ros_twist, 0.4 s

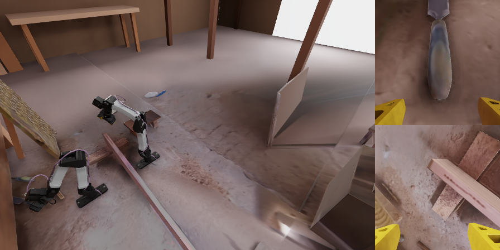R 282 -90 343, 50 10 -86, -74 -46 -48, 63. L 150 499 59, 60 45 -66, 60 -80 0, 67. Camera -929 185 1176, 57 -53 -63, -68 -73 0

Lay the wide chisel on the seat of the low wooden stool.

right_twist: {linear: {x: 0.000, y: 0.000, z: 0.000}, angular: {x: 0.00, y: 0.00, z: 0.00}}
right_gripper: {position: 0.064}
left_twist: {linear: {x: 0.044, y: 0.036, z: -0.051}, angular: {x: 0.00, y: -0.01, z: -0.02}}
left_gripper: {position: 0.068}
